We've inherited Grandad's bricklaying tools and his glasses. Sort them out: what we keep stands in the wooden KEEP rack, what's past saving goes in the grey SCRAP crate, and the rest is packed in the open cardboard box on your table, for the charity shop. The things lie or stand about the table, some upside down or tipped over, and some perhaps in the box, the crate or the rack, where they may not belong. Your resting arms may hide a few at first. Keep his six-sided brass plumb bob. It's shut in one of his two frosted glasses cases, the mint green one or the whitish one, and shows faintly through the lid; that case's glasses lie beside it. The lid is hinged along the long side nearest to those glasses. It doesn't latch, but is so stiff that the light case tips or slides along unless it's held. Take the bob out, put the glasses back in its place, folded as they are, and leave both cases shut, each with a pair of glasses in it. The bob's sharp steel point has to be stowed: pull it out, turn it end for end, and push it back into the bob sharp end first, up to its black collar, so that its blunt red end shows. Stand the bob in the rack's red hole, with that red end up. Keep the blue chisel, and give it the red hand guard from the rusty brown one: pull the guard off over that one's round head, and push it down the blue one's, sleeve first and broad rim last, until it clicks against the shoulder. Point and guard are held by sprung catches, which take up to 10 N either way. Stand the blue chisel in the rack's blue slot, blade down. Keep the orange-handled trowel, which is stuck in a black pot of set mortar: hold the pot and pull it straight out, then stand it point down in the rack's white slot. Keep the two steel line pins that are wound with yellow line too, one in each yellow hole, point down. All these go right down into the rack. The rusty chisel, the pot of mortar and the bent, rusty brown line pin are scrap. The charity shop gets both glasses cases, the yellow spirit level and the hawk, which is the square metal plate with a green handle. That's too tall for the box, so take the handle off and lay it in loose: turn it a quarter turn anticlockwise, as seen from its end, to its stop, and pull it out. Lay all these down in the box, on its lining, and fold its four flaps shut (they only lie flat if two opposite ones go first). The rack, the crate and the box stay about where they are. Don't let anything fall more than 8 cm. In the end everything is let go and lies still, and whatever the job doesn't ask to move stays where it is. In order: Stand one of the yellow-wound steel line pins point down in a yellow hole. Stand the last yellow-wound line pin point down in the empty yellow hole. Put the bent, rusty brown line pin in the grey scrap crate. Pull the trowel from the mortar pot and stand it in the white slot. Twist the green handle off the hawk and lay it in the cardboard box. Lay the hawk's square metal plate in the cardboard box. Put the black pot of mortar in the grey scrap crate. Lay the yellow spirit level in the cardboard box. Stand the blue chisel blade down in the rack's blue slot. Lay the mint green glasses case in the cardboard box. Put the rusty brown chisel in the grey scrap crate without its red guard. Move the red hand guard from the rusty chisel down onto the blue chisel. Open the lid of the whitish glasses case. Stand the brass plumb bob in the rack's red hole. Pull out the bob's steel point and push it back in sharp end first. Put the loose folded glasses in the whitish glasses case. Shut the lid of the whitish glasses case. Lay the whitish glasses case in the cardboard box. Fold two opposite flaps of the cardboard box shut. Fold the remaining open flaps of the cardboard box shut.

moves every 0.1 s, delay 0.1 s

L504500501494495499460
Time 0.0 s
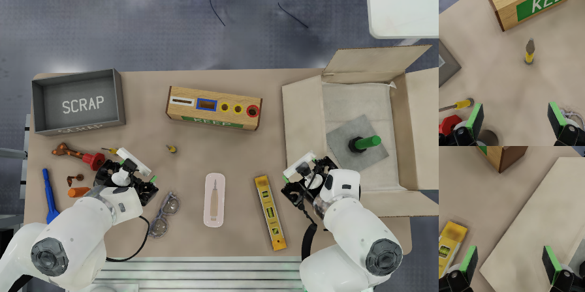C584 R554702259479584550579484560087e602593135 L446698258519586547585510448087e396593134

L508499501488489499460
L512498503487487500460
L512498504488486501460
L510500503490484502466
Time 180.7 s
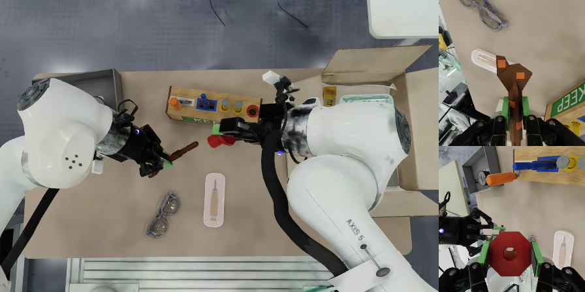C584 R501659277428569512568573488056e594597161 L466684262545585473485537591019e402597168

R497501508504498494490 L482506513502502505490
R497499509505497493490 L476507516502502506490
R494498511506497492490 L469509521503501506490
R496500508504498494490 L480507514501501504490
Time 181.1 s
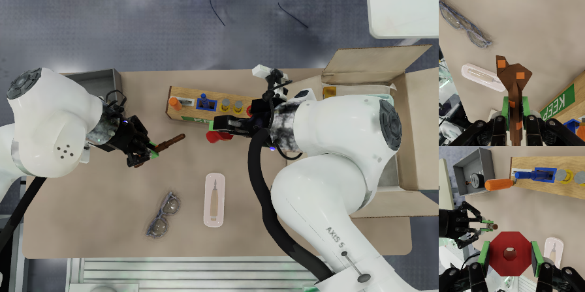C584 R500658280435575515575566496056e593598163 L456687269538589475484533593019e400599172

R497500508504498494490 L482505512502501505490
R497499508506497493490 L477506516502501506490
R496499510506497491490 L468509521503501506490
R496501508504498494490 L479508515501501504490
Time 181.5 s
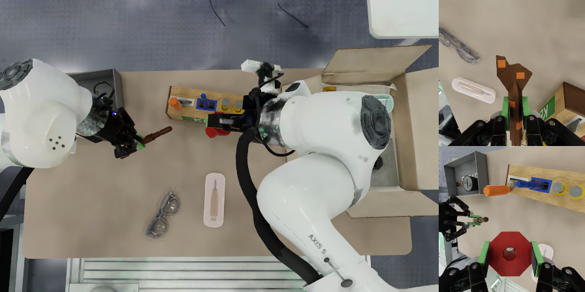C584 R499658282443580518582557504056e593599166 L446690275531592478483529594019e398600175

R497500508504498494490 L481506514502501505490
R498500509505497493490 L477506516502502506490
R495499510506497491490 L469509521503502506490
R496500507504498494490 L480507514501501504490
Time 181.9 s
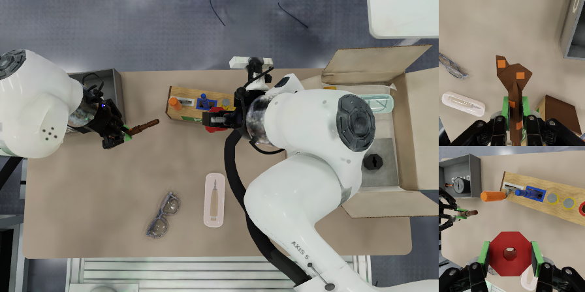C584 R498658286452585523588546512056e591600169 L434693282523595480483524596019e396602179

R498500508504498494490 L481505514502501505490
R498499508505497493490 L477506516503501506490
R495499510506496491490 L469510521503501507490
R496501507504498494490 L479508515501501504490
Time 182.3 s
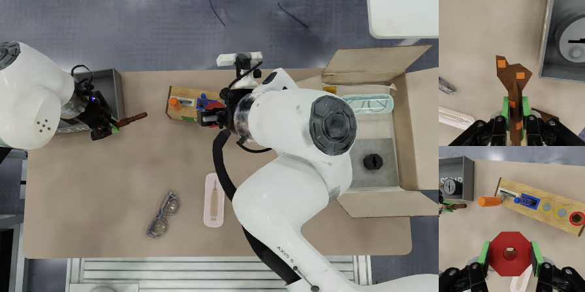C584 R497658288460587528591535520056e590602171 L424696289515597484482519597019e394604183

R497500508504498494490 L481505514502501504490
R497500508505497493490 L476505516502502506490e502505508
R495500510506497491490 L469509520503502507490e501508512
R497501508504498494490 L482508515502501504490
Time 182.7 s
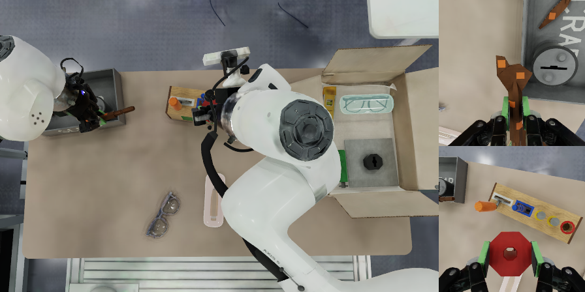C584 R496658291468589533594524525056e588603174 L414699295508599486483515597019e393606186

R497500508504498494490 L481507515502501504490
R497500508505496493490 L473507517502501506490
R495501509506496491490 L468509522503501507490
R496502507504498494490 L481508515502501504490
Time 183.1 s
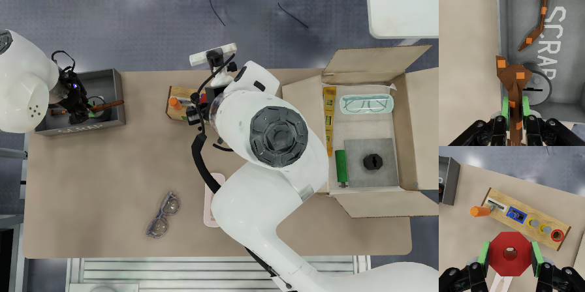C584 R495658294476589538594512531056e586605176 L404702301500599490483510598019e392609190

R498505507503499495490 L482506514502502505490
R497510507504498495490 L476506516502502506490
R496513508505497494490 L468510521503501507490
R496509506503498496490 L479509515502501504490
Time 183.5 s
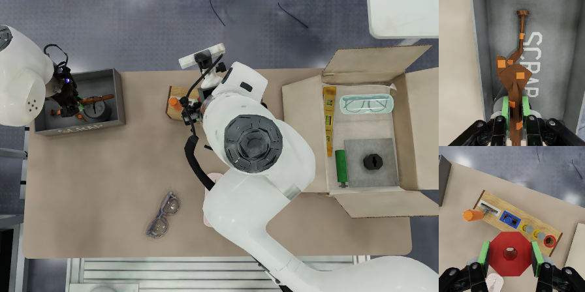C584 R494660296481589542594504534056e584606178 L396704307494600493484506599019e391612193

R499503503 L482508514502501505490
L478510516503501506490
L471515520503501507490
L480512514502501504490
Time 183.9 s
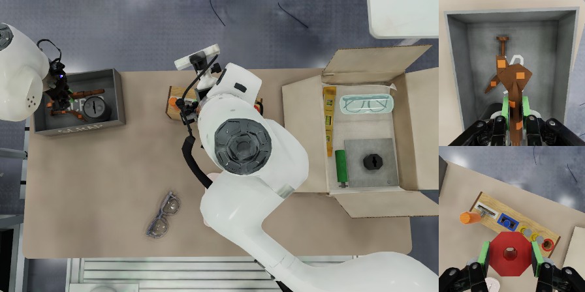C584 R494661297483588544594501535056e583607179 L385709314485599497486501599019e389616197

L493513507
L500516501
L499521500
L498518502
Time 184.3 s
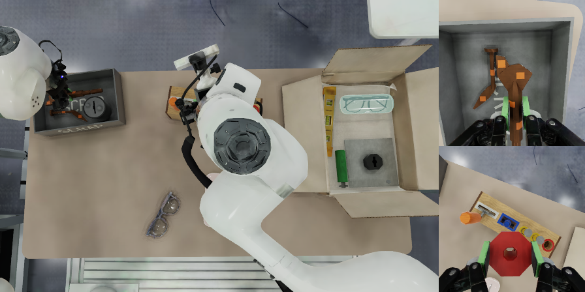C584 R494661297483588544594501535056e583607179 L383716315484599497486500599019e388619200

L498511502
L499509501
L499509501
L499506501e505501502
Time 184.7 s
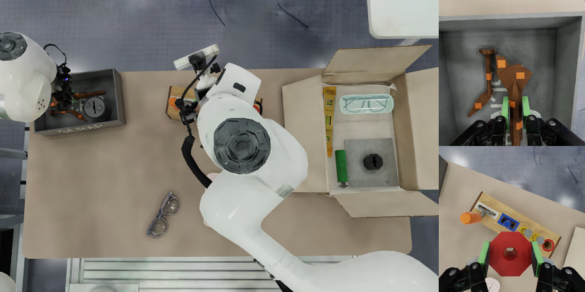C584 R494662297483588544594501535056e583607179 L383720315484599497486500599019e388620201

L499505501e505501502
L500506501
L499507500
L498507501
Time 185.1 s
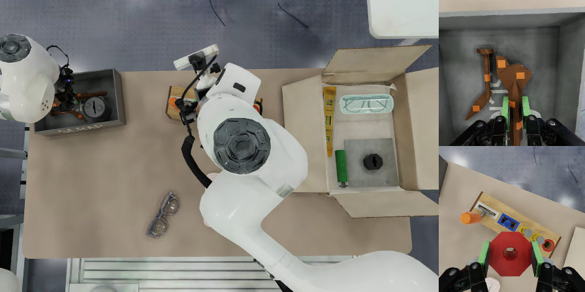C584 R494662297483588544594501535056e583607179 L383722315484599497486500599019e389620201

L500504501
hold
hold
hold
hold
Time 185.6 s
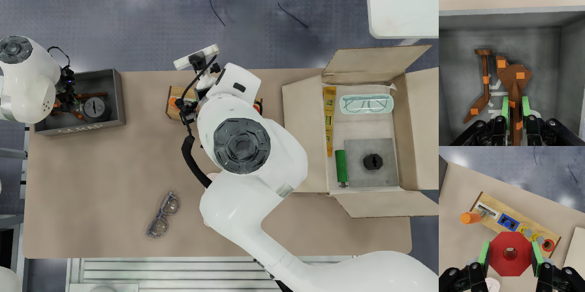C584 R494662297483588544594501535056e583607179 L383723315484599498486500599019e389621202

hold
hold
R495504507502500500490 L500500500500500500514
R490507515 L500500500500500500509
R488510520503500499490 L499486500500500500509
